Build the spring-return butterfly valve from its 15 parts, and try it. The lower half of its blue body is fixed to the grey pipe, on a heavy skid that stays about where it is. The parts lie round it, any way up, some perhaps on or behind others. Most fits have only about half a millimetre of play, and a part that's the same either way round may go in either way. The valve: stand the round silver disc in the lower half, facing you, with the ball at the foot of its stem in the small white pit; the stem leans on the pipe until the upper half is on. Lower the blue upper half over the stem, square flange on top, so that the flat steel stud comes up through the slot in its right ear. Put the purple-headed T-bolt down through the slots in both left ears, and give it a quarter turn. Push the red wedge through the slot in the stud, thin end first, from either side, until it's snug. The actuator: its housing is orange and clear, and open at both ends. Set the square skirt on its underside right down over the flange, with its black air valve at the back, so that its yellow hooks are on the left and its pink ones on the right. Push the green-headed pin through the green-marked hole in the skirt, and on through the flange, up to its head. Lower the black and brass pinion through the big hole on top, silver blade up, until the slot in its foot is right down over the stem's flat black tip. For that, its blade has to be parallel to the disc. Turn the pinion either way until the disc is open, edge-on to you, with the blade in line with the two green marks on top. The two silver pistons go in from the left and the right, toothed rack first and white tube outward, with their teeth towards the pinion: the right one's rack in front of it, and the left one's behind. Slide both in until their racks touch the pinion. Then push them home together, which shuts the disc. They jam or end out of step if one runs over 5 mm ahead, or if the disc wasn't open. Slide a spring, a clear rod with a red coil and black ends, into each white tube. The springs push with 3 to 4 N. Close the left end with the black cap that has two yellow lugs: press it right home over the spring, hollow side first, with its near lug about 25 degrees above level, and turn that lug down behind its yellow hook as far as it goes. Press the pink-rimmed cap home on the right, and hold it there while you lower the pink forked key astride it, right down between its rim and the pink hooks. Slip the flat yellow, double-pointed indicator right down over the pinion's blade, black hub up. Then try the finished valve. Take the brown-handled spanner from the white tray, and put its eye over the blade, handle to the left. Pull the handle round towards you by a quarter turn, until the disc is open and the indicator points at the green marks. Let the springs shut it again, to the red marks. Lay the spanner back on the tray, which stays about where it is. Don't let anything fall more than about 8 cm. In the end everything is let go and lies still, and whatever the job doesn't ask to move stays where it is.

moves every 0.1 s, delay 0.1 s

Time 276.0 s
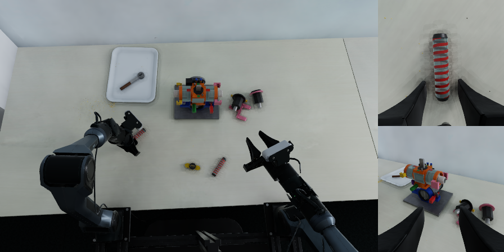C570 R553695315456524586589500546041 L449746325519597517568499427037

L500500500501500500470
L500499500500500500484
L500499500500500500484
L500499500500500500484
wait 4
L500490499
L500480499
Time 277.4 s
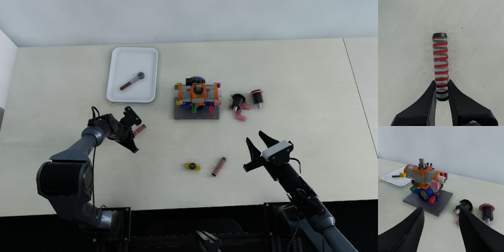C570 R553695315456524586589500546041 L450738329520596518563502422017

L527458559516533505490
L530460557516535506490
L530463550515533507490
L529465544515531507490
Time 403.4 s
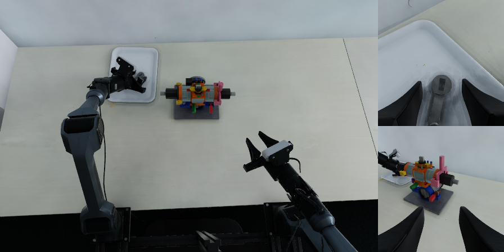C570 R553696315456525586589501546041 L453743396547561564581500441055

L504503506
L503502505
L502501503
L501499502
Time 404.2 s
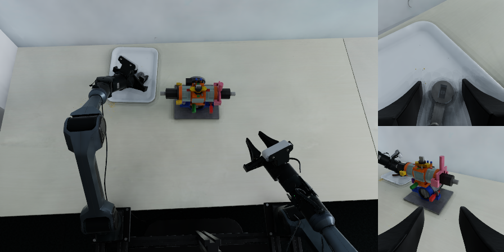C570 R553696315456525586589501546041 L454744398547561564581500441055

hold
L500499500500499500460
L500499500500499500460
L500499500500499500460
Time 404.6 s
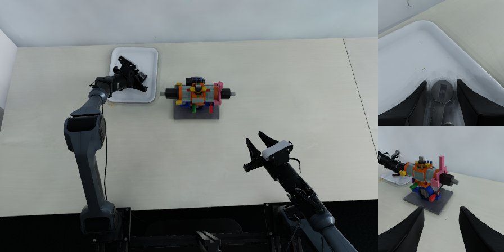C570 R553696315456525586589501546041 L454744398546561564581500442035

L500499500500500500473
L500499500500500500473
L500499500500500500473
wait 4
L500489500
L501479499
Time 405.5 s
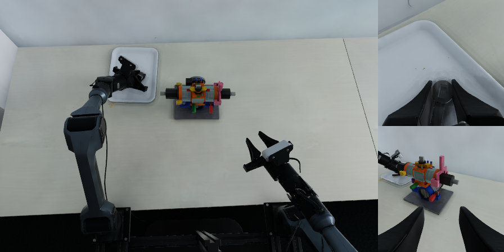C570 R553696315456525586589501546041 L454744398546562564581500442028

L508465496500502499490
L515453494501504498490
L528445486501507498490
L538441479501510498490
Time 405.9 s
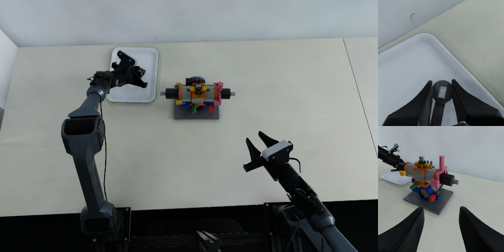C570 R553696315456525586589501546041 L456733398547561564581500441028

L545442472501512498490
L547444467500513498490
L549449464499515498490
L550453462499516499490
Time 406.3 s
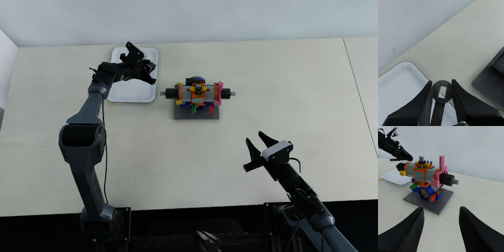C570 R553696315456525586589501546041 L471713391555559559573500431028

L555460461499518500490
L558463461499520500490
L560467459500522500490
L560468458500523500490
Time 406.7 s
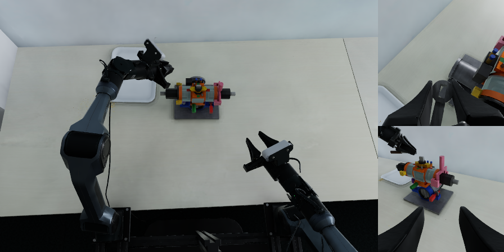C570 R553696315456525586589501546041 L490701379566560545557499418028

L554471458500523501490
L548473459500521501490
L537481464501518501490
L529489470501515501490
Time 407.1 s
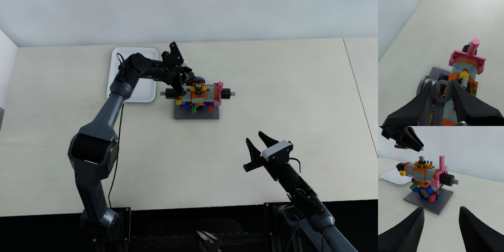C570 R553696315456525586589501546041 L508693366575561526535498406028

L516500483502509500490
L506508494502504500490
L501507500
L500503502
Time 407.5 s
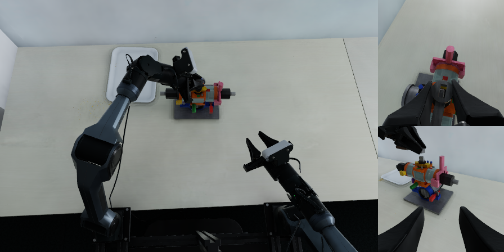C570 R553696315456525586589501546041 L514693360576562519525499403028

L501500502
hold
hold
hold
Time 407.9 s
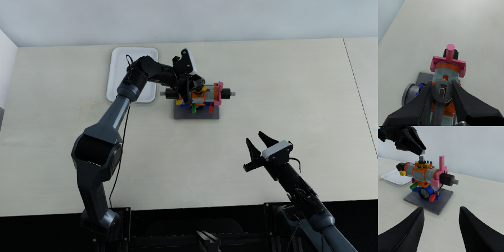C570 R553696315456525586589501546041 L514694360576562519525499403028

hold
hold
hold
hold
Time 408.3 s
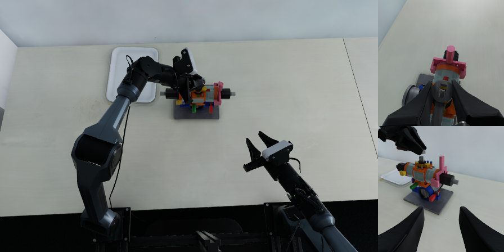C570 R553696315456525586589501546041 L514693360577561520525499403028

hold
L499502500
L498503500
L498504501
L498504501500499501490
L498504502
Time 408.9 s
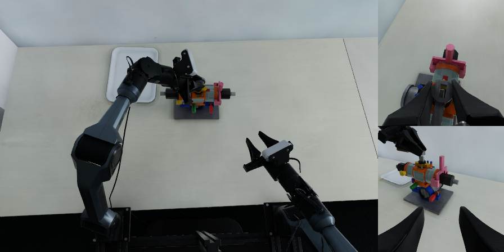C570 R553696315456525586589501546041 L514694360577561519525499403028

L498505502
L499506501
L499507501
L499506501
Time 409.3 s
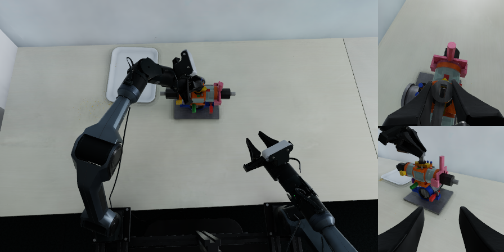C570 R553696315456525586589501546041 L514696360576561520526500403028

L499504501
L500503501
L499502501
L499502501
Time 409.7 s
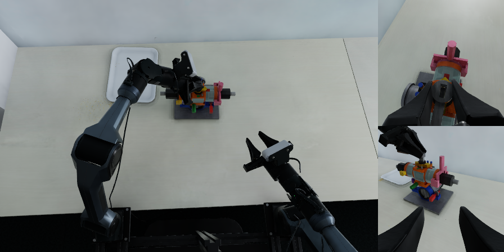C570 R553696315456525586589501546041 L514696360576561520526500403028

L499502501
L500502500
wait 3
L500502500
L500503500
L500504500
L500505500
L500505500
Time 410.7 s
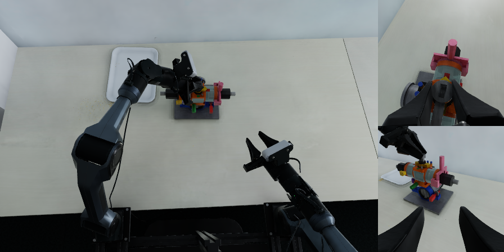C570 R553696315456525586589501546041 L514697360576561520526500403028

L500505500
L500505500
L500505500
L500506500
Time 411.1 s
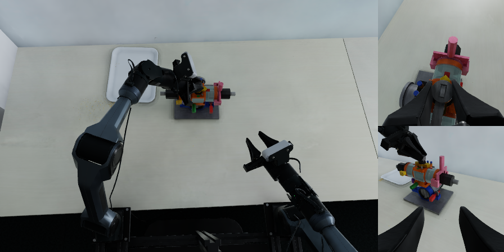C570 R553696315456525586589501546041 L514699360576561520526499403028

L500506500
L500504500
L500503500
L500502500
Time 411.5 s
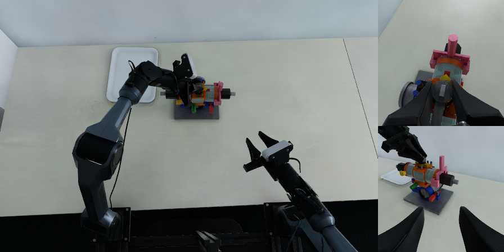C570 R553696315456525586589501546041 L514700360576561520526500403028

L500502500
L500502500
L500502500
L500502499
L500502500
L500502500
hold
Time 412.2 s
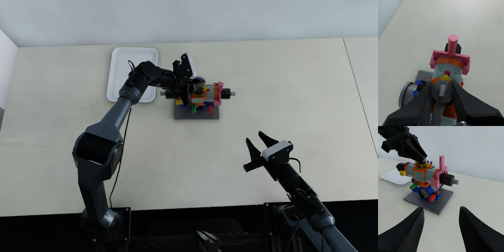C570 R553696315456525586589501546042 L514700360577561520526500403028

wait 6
L500501500500500500518
L500500500500500499518
L497497499500500499515
L494492498
L481479494
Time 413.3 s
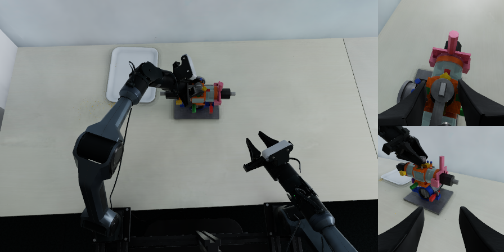C570 R553696315456525586589501546042 L513702360576562520526499403045

L469468491
L475469491
L487477493
L497487494
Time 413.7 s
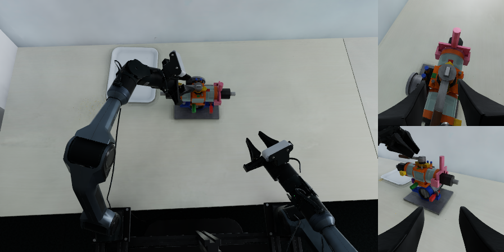C570 R553696315456525586589501546042 L505696360576561522529499404045

L501492493501503500500
L501492494
L501492494
L501492495
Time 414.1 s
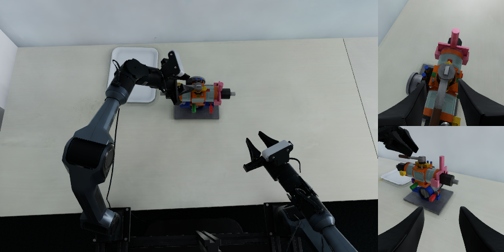C570 R553696315456525586589501546042 L505695360577560521528499404045

L500494497
L501496498
hold
hold
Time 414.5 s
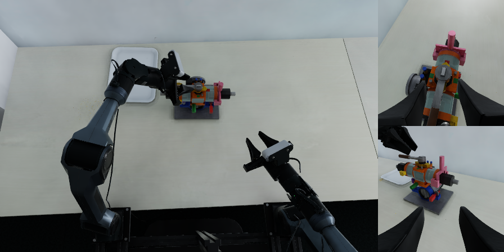C570 R553696315456525586589501546042 L505693359577560521526500404045

hold
hold
L493498505500501504485
L486496510499502507485
L478500515499502510492
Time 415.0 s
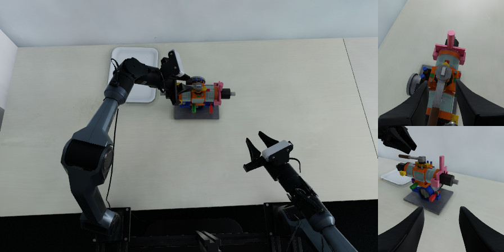C570 R553696315456525586589501546042 L504692359576562520524502403035

L473509517497500511500
L478518513497499508500
L486523509498499505500
L493518505
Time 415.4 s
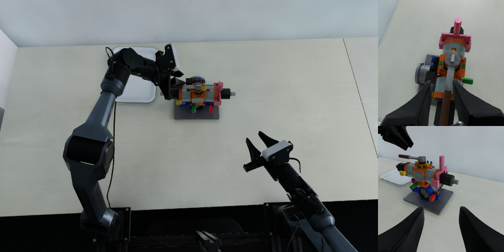C570 R553696315456525586589501546042 L498693362570569518522503402031

L497513504
L497510505
L497509505
L497509505
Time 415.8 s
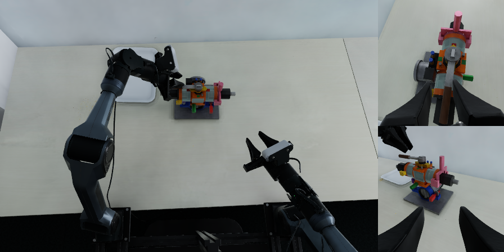C570 R553696315456525586589501546042 L497695362570570517521503402031

L497509505
L498507504
L498505502
L499502501
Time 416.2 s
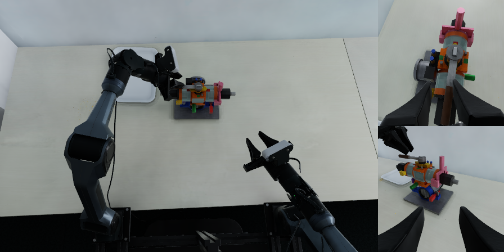C570 R553696315456525586589501546042 L497696363569570517521502402031

hold
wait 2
L499507501
L499514501500499500500
L502514490497496499500
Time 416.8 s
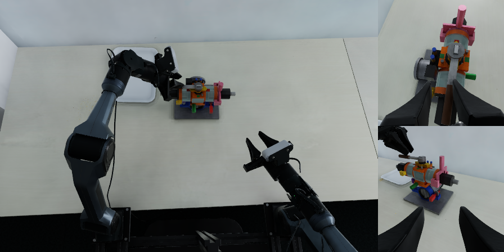C570 R553696315456525586589501546042 L497698363569571517522502402031

L506510479495494499500
L508509471493493500500
L512502467493493499500
L515496466494490499500
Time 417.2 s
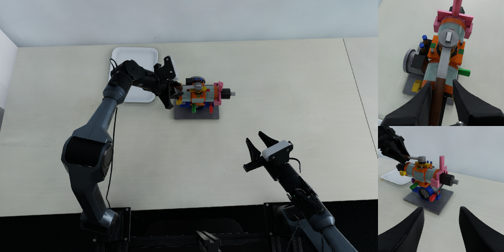C570 R553696315456525586589501546042 L497703357567572518529497404031

L518498461493488499500
L520499465495485499500
L519499471497482500500
L518498477499480500500
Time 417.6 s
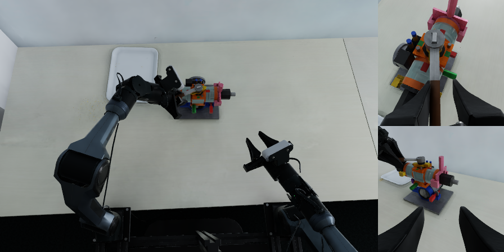C570 R553696315456525586589501546042 L500704350563573528546494411031

L519498479499480501500
L519496484501480500500
L520494487502479499500
L524489490503480497500
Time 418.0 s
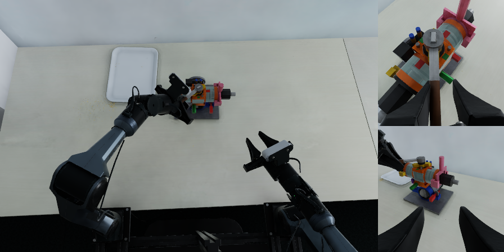C570 R553696315456525586589501546042 L503704347551574544567497426031

L528485493504480495500
L533483493505482493500
L536481494505484491500
L532481496505490491500
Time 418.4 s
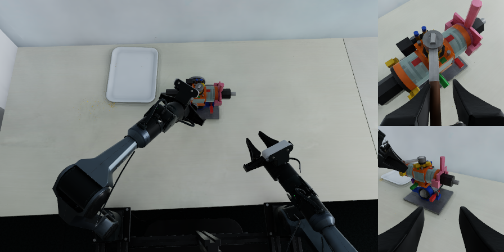C570 R553696315456525586589501546042 L507703346538573557584499445031

L533481496504492491500
L534482495504493492500
L536482495504494492500
L532482496504498493500
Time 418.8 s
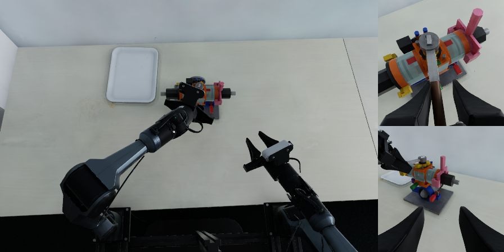C570 R553696315456525586589501546042 L510703345530572563591498460031

L530482497504499493500
L530482498504498493500
L532482498504497493500
L532483497504497493500
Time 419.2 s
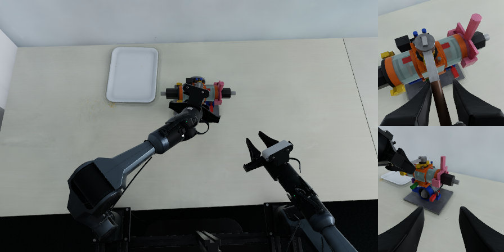C570 R553696315456525586589501546042 L513703345524572565595497468031

L529483497504500494500
L527484498504500494500
L526484498504499495500
L524484498504500494500
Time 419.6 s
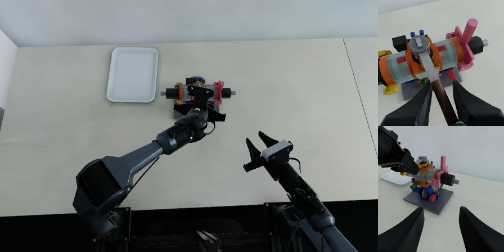C570 R553696315456525586589501546042 L516703346520571567597497475031

L522484498504502495500
L521484498504504495500
L521484497504505495500
L521484497504505494500
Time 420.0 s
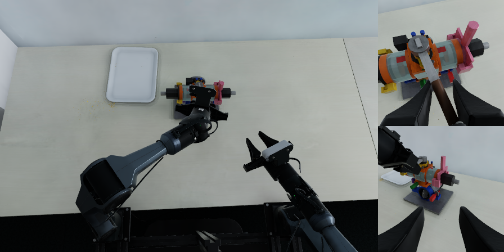C570 R553696315456525586589501546042 L517703346517571568598497479031

L521484497504506494500
L520484497504506495500
L520484497504506495500
L519485497503505495500
L519485497503505495500
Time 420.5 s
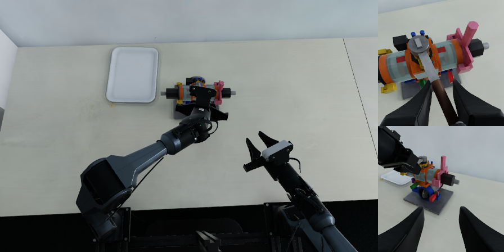C570 R553696315456525586589501546042 L517703346517571568598497479031

L519485497503505495500
L519486497503506495500
L519485497503506494500
L519485497503506494500
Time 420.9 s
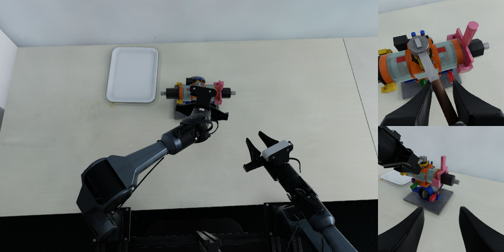C570 R553696315456525586589501546042 L517703346517571568598497479031

L521486499503502495500
L523486500503497495500
L523486500503497494500
L523486500503501494500
L523486499504505494500
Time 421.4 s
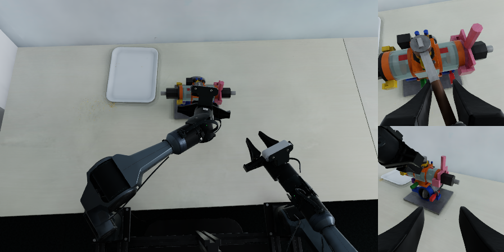C570 R553696315456525586589501546042 L517703346510572569599498487031

L522486499504506494500
L522486499504506494500
L523486499504506494500
L522486499504506494500
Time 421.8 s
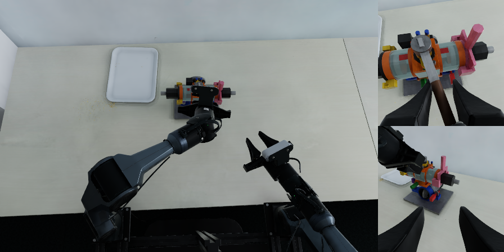C570 R553696315456525586589501546042 L517703346510572569599498488031

L522486498504507494500
L522486499504507494500
L522486499504507494500
L508490499503510497500
L493493500502512501500
L493493500502512501500
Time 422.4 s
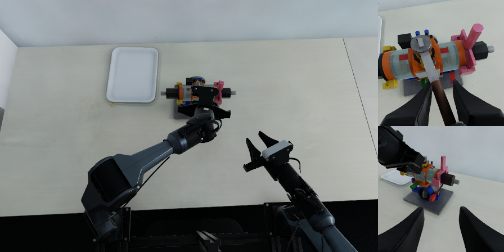C570 R553696315456525586589501546042 L517703346511572569599499485031

L490493500502514500500
L486494500502516499500
L482494501502518499500
L480495502502519500500
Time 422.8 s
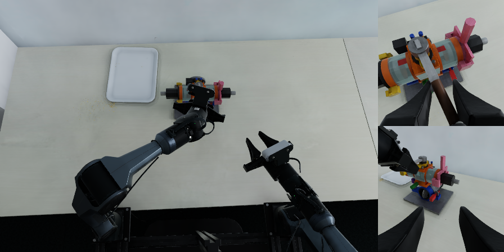C570 R553696315456525586589501546042 L515702345523571566595499468031

L478495504501519501500
L477497505501519501500
L477499505500519501500
L478501504499519501500
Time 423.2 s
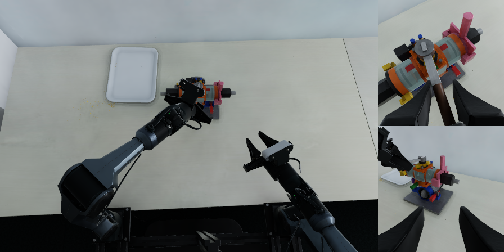C570 R553696315456525586589501546042 L509701347538571560585500447031

L480503503498520501500
L482504501498521501500
L483504500497522501500
L485504500496522501500
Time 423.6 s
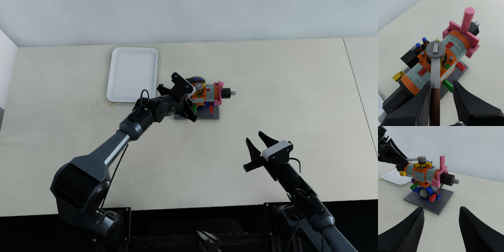C570 R553696315456525586589501546042 L504701350550570551570502429031

L487505503495523500500
L489506504494523500500
L490506506494523500500
L491505506495522500500
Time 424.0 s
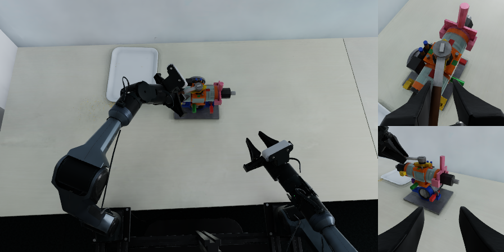C570 R553696315456525586589501546042 L500700354560571538551503414031

L493505501495515499500
L494504499495512499500
L495504500495511499500
L495503502495510499500
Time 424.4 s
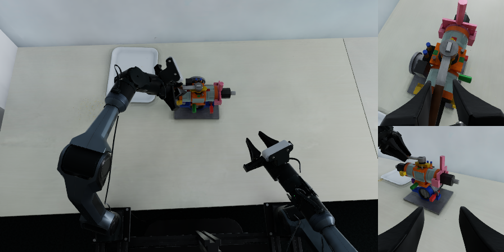C570 R553696315456525586589501546042 L499700358565571528536504407031

L494503501495508499500
L495503499495507498500
L495502499495508498500
L496502500496508499500
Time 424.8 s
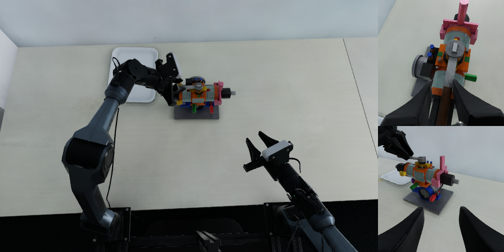C570 R553696315456525586589501546042 L498700361567571523528504404031

L495502500496507499500
L495503498496505499500
L495503495495503499500
L494503495495502499500
